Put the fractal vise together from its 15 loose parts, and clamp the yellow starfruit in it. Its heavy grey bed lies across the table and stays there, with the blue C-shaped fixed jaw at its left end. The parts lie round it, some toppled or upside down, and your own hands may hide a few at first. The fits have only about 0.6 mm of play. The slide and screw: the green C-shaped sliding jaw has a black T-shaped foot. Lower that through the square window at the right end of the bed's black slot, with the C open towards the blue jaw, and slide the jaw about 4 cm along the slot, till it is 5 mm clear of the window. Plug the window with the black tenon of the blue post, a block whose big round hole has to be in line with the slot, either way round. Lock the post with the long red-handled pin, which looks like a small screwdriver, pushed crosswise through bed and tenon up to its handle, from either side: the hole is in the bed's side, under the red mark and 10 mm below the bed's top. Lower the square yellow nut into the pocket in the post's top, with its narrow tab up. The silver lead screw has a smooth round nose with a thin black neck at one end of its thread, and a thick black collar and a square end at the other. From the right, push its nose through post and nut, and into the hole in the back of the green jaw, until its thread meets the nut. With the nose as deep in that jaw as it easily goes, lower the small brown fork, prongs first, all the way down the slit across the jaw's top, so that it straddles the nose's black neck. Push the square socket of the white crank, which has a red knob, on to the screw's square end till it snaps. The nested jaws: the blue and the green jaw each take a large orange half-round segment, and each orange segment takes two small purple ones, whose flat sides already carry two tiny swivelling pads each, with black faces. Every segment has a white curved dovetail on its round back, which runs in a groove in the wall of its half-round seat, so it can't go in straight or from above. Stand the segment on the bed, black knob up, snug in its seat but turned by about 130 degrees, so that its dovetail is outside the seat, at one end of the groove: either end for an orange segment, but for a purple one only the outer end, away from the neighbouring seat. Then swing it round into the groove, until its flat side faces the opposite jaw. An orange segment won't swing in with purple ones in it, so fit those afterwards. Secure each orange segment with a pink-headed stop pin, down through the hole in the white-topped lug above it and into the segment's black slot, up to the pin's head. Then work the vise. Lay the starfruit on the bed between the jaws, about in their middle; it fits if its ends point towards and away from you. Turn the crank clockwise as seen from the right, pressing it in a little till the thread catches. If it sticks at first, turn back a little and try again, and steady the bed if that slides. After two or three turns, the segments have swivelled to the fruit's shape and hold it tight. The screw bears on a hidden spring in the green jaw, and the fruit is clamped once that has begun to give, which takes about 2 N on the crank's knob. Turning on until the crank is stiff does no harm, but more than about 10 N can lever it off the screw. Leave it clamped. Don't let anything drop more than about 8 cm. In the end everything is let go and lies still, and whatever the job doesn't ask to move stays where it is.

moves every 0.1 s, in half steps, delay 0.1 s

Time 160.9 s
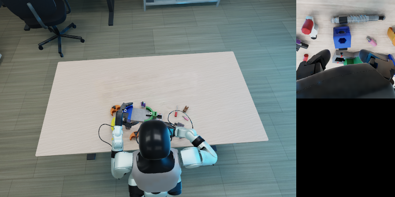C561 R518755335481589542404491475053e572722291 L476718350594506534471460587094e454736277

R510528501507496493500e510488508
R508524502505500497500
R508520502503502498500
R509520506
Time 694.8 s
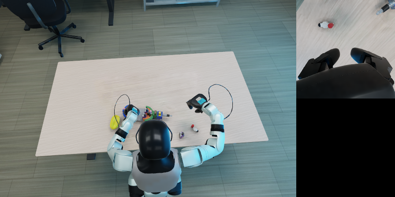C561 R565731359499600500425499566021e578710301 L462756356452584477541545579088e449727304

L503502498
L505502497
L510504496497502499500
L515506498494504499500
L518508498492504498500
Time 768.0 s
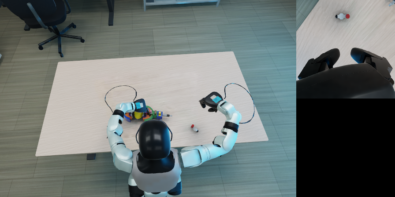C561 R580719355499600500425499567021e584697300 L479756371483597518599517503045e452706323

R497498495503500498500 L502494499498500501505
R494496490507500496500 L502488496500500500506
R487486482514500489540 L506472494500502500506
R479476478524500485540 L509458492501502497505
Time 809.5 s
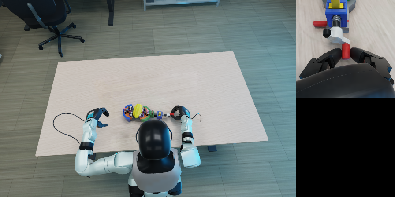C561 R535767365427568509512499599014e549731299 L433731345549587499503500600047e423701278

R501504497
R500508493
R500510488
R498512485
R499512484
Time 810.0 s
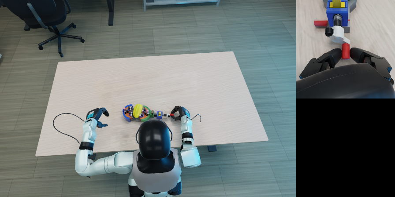C561 R535768364427568510512499599014e548732299 L433731345549587499503500600047e423701278

R499510487
R499508484
R498508482
R498506482
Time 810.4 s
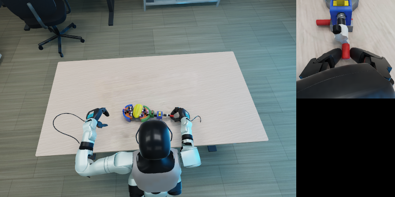C561 R535769362427567510513499599014e548732297 L433731345549587499503500600047e423701278

R498504482
R499504479
R498504482
R498502482
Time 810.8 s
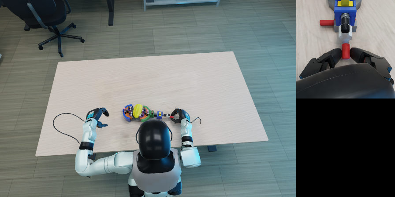C561 R535768360426567511514499599014e548733294 L433731345549587499503500600047e423701278

R498500482
R499498484
R500494486
R499492487
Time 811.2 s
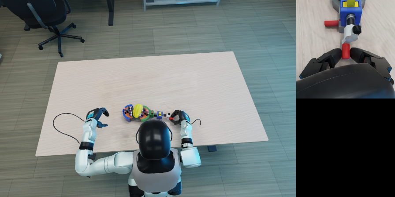C561 R534768358426567510514500599014e547734291 L433731345549587499503500600047e423701278

R500492488
R501490490
R501488490
R499488491
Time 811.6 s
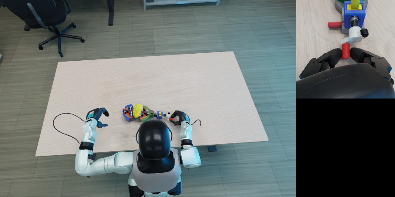C561 R534767356426567510514500599013e547734289 L433731345549587499503500600047e423701278

R500486493
R500484496
R500486496
R501484497
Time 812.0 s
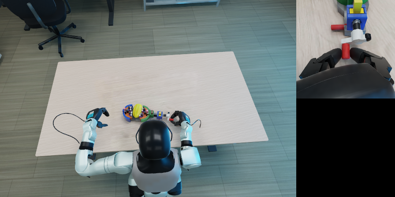C561 R534765355426567510514501599013e546734288 L433731345549587499503500600047e423701278

R499482498
R500484500
R501484502
R501484502
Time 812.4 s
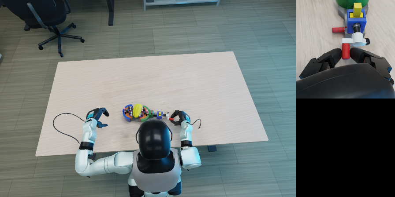C561 R533762354426567510514501599013e546734287 L433731345549587499503500600047e423701278

R500484504
R500484507
R501484509
R501484509
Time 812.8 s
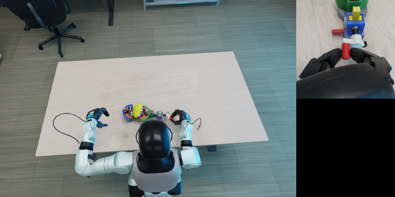C561 R533760355426567510514501599013e546734288 L433731345549587499503500600047e423701278

R501488506
R502492503
R502494503
R502494503
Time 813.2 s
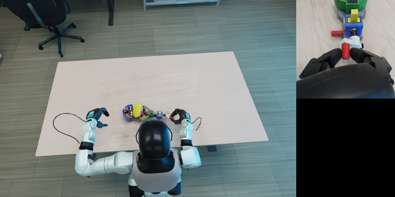C561 R533759356426567510514501599013e546734289 L433731345549587499503500600047e423701278

R502496503
hold
hold
R500496504
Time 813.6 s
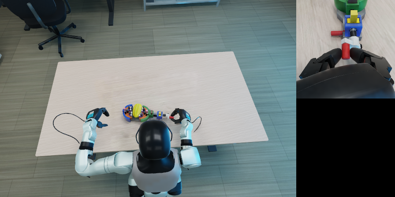C561 R533758356427567510513500599013e546734289 L433731345549587499503500600047e423701278

R498492508
R497490511
R498492513
R498494513
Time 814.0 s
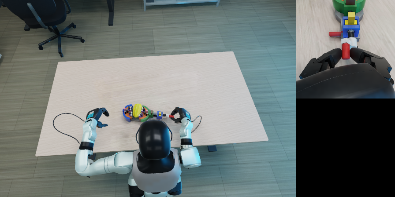C561 R533757357427568510513500599013e546734290 L433731345549587499503500600047e423701278

R498496513
R500498514
R500500514
R498500513
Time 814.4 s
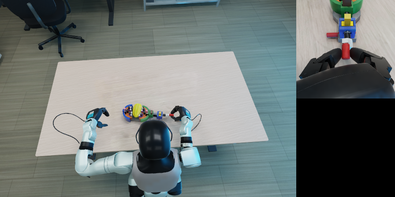C561 R533756360427568510513500599013e547733293 L433731345549587499503500600047e423701278

R498502513
R498504515
R498506515
R498508513
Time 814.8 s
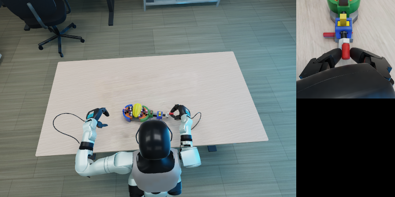C561 R533757362428569509512500599013e547733295 L433731345549587499503500600047e423701278

R498510513
R497510511
R499514510
R498514508
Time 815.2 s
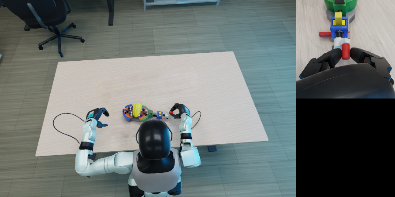C561 R533758365428569510512499599013e547732297 L433731345549587499503500600047e423701278

R498514508
R499516506
R499518506
R498518504
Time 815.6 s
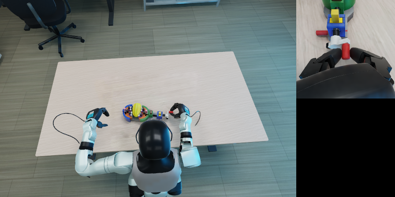C561 R533760366428569509512499599013e547732299 L433731345549587499503500600048e423701278

R498518501
R498518501
R498518501
R499518498
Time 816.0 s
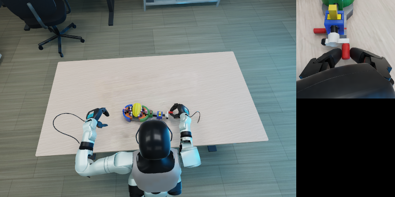C561 R533763367428569509512499599013e547731300 L433731345549587499503500600048e423701278

R498516497
R498514497
R499516494
R496516490
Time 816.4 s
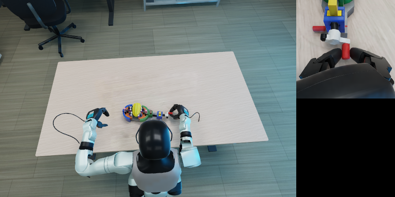C561 R533765366428569509512499599013e547731300 L433731345549587499503500600048e423701278

R496516490
R497512492
R500508496
R500506496
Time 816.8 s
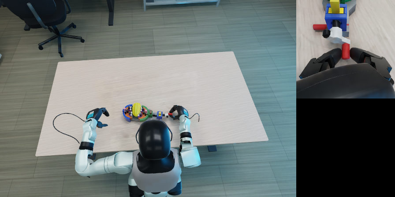C561 R533767365428569509511499599013e547732299 L433731345549587499503500600048e423701278

R500506496
R500506496
R500506496
R499506498
hold
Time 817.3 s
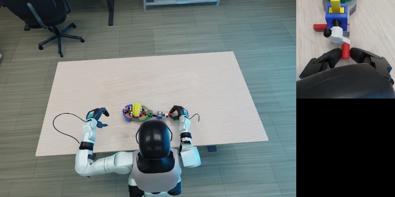C561 R533767365428568509512499599013e547732299 L433731345549587499503500600048e423701278

hold
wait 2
R498504497
R495508491
R494510490
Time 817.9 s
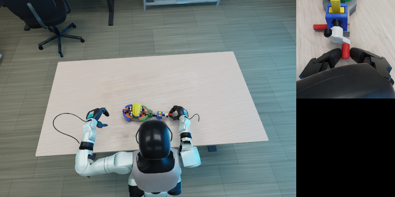C561 R532767365427568509512499599013e547732299 L433731345549587499503500600048e423701278

R493510485
R494510483
R496510482
R497506483
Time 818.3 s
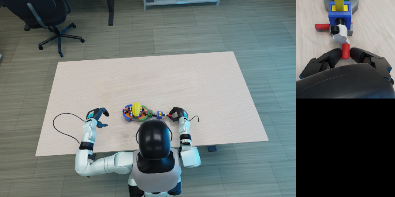C561 R532768363427567510514500599013e546732297 L433731345549587499503500600048e423701278

R497504483
R500500500500500500491
R500500500
hold
